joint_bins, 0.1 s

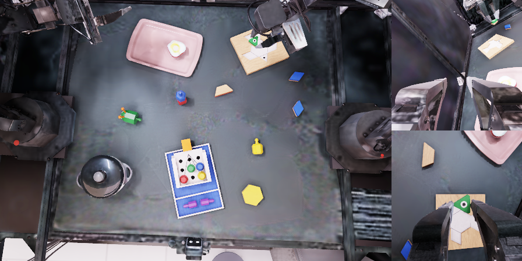R joints -47 -3 24 32 54 -94, 224 -140 144, -8 51 -86, 87 45 18, 21. L joints 67 -12 56 63 -49 -3, 282 189 201, 39 -90 -22, -78 -19 -60, 29. Camera -104 4 708, 15 1 -99, 4 -100 0

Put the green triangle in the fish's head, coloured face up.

121 132 130 131 130 121 40 128 128 128 128 128 128 109
